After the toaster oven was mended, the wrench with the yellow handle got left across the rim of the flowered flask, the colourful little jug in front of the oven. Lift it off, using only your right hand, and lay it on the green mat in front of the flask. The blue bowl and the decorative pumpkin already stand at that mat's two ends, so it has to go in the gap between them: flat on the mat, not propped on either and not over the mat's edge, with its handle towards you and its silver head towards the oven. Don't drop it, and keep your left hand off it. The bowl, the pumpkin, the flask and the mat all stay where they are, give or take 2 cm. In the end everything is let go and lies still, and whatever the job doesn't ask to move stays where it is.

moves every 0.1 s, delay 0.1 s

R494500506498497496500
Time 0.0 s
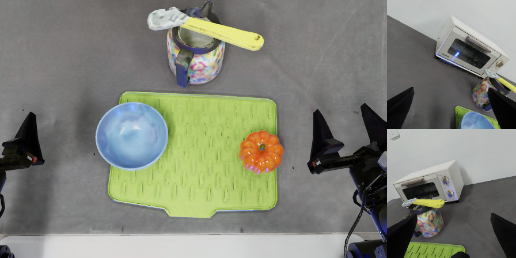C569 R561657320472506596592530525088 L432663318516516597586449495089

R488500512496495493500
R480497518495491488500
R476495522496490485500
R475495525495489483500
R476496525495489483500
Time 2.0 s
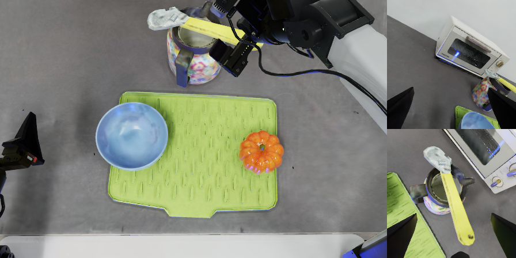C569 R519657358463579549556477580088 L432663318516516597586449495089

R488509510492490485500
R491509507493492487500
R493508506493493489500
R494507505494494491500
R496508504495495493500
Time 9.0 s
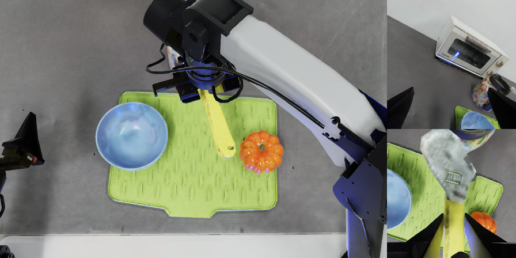C569 R511672332505599516596491525024 L432663318516516597586449495089

R500511484503524502490
R500519485503519502490
R500525485503515502490
R499519491503510502490
R498521498503505502490
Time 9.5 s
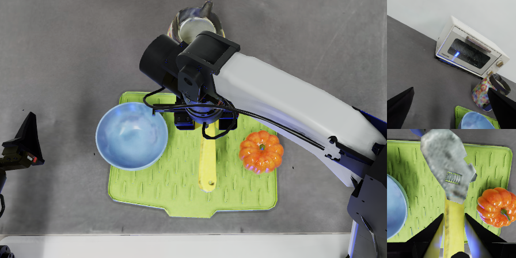C569 R512681322510599514600490498024 L432663318516516597586449495089

R498527501504502502490
R498533500503501502490
R497521502503501502490
R496517506503500502490
R497517506503500502490
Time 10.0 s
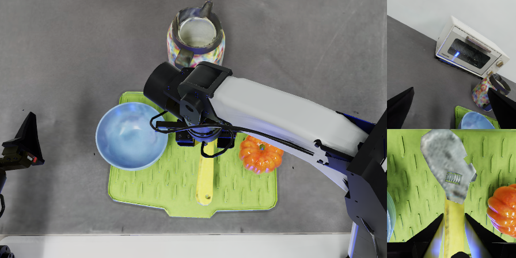C569 R512694320510599514599491493024 L432663318516516597586449495089

R499519506
R499514506
R498508506
R498506505
R499506505
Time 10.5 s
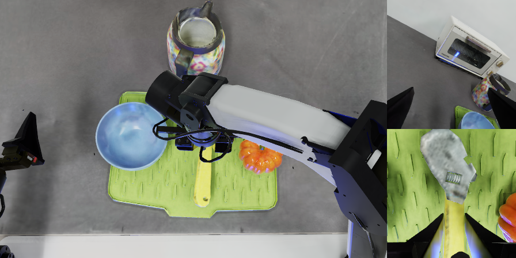C569 R511702321509599514599492493024 L432663318516516597586449495089

R500507505
R500506505
R499506505
R499505505
R500503505
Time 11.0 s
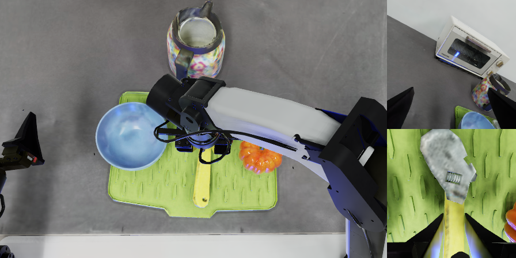C569 R511706321509599515599492492024 L432663318516516597586449495089

R500500504
R500498504
R499498503
R499498503
R500498503
R500498503
R500498503
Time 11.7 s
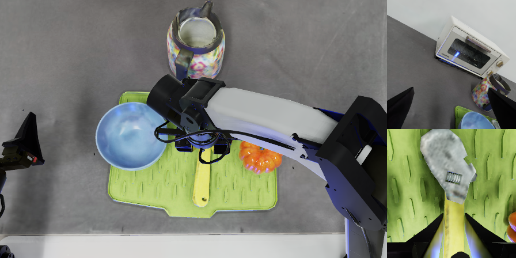C569 R511707322508599515599493492024 L432663318516516597586449495089

R500498502
hold
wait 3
R500503500
R500506500
R500508500
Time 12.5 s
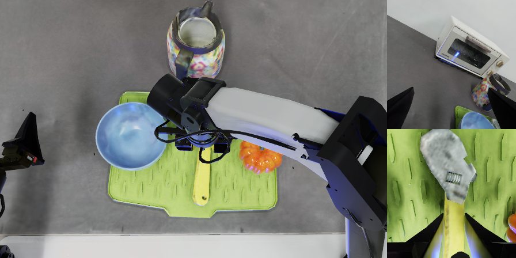C569 R511707322508598516599493492024 L432663318516516597586449495089

R501509500
R501510499
R501510499
R500500500
hold
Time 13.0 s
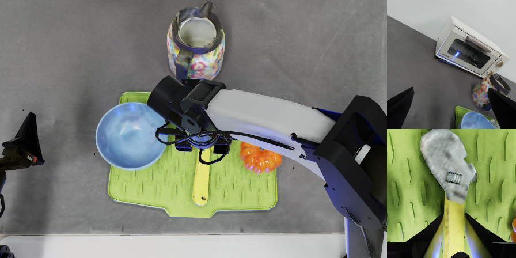C569 R511708323507598517600494492024 L432663318516516597586449495089

hold
R501502499
R501502499
R501502499
R501501499500500500515
R501501499500500500515
R501501499500500500513
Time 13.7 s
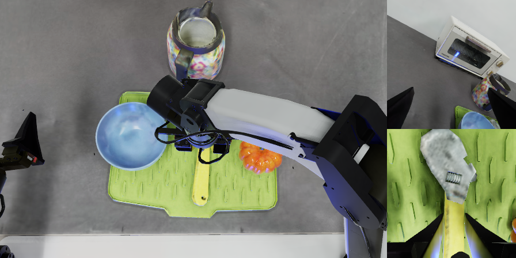C569 R511708323508598517599493492029 L432663318516516597586449495089

R499502499
R498501499
R498501499
R498501499
R498495498
R498489498
R497473495500500500518
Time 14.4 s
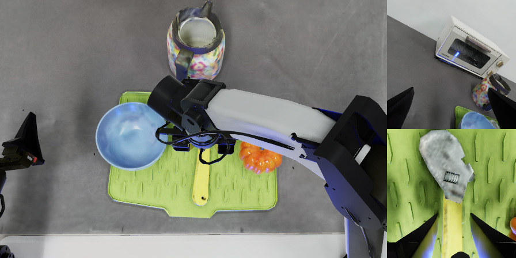C569 R511708322508598517600494492037 L432663318516516597586449495089

R499460493500500499518
R501448494500500499540
R505443495499501498534
R506449495499501497521
R507459495499501497505
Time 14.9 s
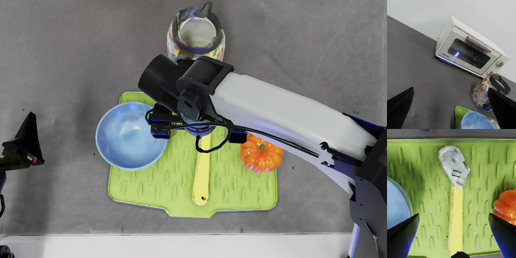C569 R508687322505598518600496494084 L432663318516516597586449495089

R507478495499500497500
R507491497
R505497498
R504498499
R504498499
